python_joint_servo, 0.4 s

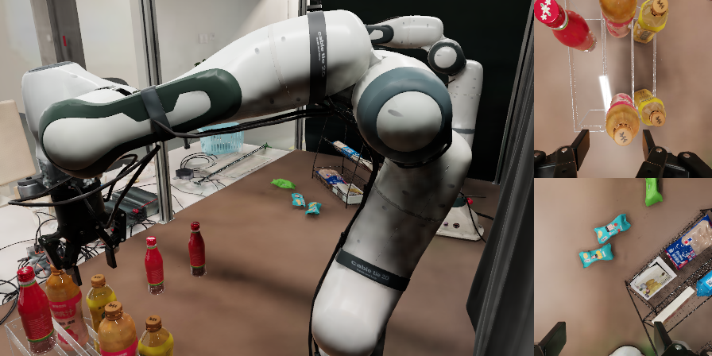R joints 9 -1 1 -93 -2 83 5, 499 -444 443, -17 -5 -98, 6 -100 4, 88. L joints 9 -19 15 -126 3 107 33, 408 724 358, 0 -5 -100, -17 -98 5, 60. Camera -169 1082 762, 49 -80 -35, -85 -53 0
right.servo_j([0.150, -0.013, 0.025, -1.623, -0.027, 1.447, 0.091])
right.gripper.move(0.088)
left.servo_j([0.165, -0.339, 0.258, -2.202, 0.045, 1.868, 0.580])
left.gripper.move(0.060)

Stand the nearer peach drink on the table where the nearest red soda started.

left.servo_j([0.184, -0.412, 0.236, -2.325, 0.106, 1.930, 0.529])
